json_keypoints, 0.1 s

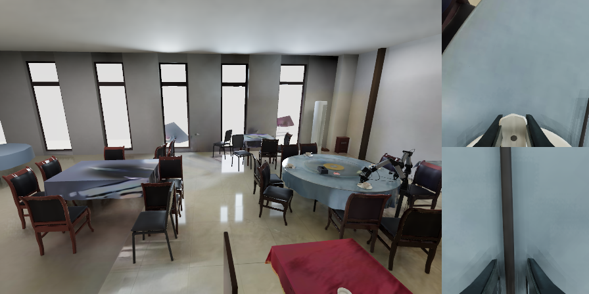R 123 -55 -63, 15 -2 -99, -8 -100 1, 22. L 446 664 18, 33 49 -80, 88 -46 8, 17. Camera 17 3953 1235, 67 -69 -25, -72 -70 0
{"right": {"points": [104.4, -52.3, 55.6, 124.1, -33.6, -63.2, 120.9, -75.7, -62.8]}, "left": {"points": [406.8, 604.8, 115.0, 462.7, 655.6, 19.9, 429.9, 672.7, 17.0]}}

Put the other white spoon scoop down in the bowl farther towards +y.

{"right": {"points": [107.0, -50.4, 50.6, 126.9, -30.6, -68.0, 123.8, -72.8, -68.0]}, "left": {"points": [402.6, 602.8, 101.6, 461.6, 648.8, 4.4, 417.4, 672.0, 1.4]}}
